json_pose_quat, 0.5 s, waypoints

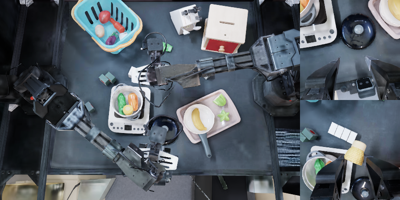R 14 33 140, 36 13 -93, 10 -99 -10, 30. L -229 19 94, 49 -8 -87, -17 -99 -1, 49. Camera -314 27 1000, 27 1 -96, 1 -100 -1
{"right": {"position": [0.014, 0.033, 0.140], "rotation": [0.060, -0.980, -0.040, -0.184], "gripper": 0.030}, "left": {"position": [-0.229, 0.019, 0.094], "rotation": [0.018, 0.962, -0.082, 0.258], "gripper": 0.049}}

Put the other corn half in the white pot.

{"right": {"position": [-0.041, 0.115, 0.159], "rotation": [0.135, -0.949, -0.235, -0.163], "gripper": 0.000}, "left": {"position": [-0.229, 0.019, 0.098], "rotation": [0.022, 0.963, -0.081, 0.257]}}
